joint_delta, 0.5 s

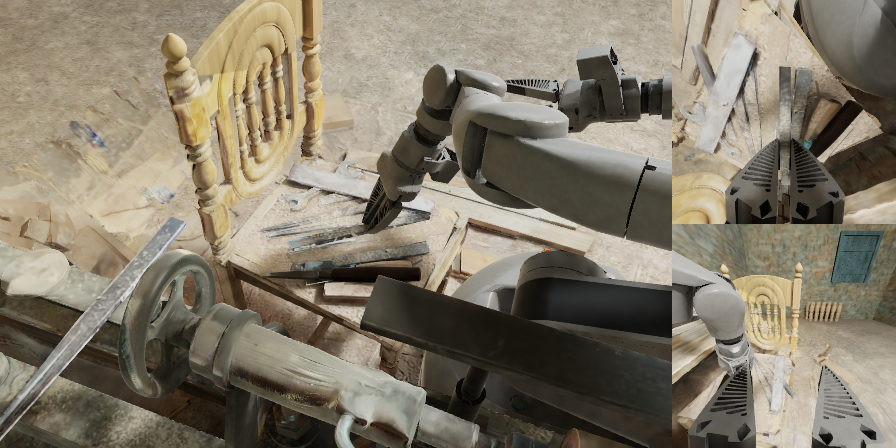R joints -127 4 9 -163 6 -16 5, 338 -274 287, 93 -3 -36, -3 -100 1, 119. L joints -28 -11 117 -68 12 33 -69, 509 -99 80, 33 17 -93, -55 84 -3, 19. Camera 316 634 981, 22 -60 -77, -94 -34 0

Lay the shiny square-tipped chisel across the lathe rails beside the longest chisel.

R500500500500500500500501 L319566499334371637455481
